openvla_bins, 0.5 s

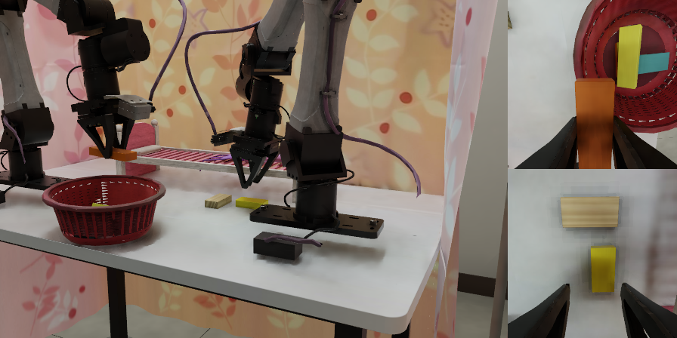R -5 20 938, -17 95 27, 41 -18 89, 46. L -251 -35 861, 14 98 11, -48 17 -86, 28. Camera 269, 1 -98 -20

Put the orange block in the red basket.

130 140 134 128 128 128 132 122 147 76 128 127 128 0
